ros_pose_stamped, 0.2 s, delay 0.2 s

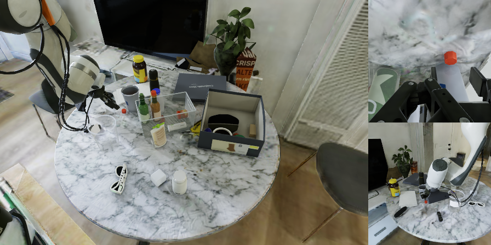R 572 281 73, 46 -14 -88, 30 95 0, 50. Camera 144 -467 731, 57 43 -70, 61 -79 2
pose: {position: {x: 0.5721, y: 0.2810, z: 0.0735}, orientation: {x: 0.147, y: 0.957, z: -0.037, w: 0.246}}
gripper: {position: 0.0499}

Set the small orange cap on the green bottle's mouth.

pose: {position: {x: 0.5817, y: 0.2820, z: 0.0664}, orientation: {x: 0.146, y: 0.955, z: -0.038, w: 0.255}}
gripper: {position: 0.0504}
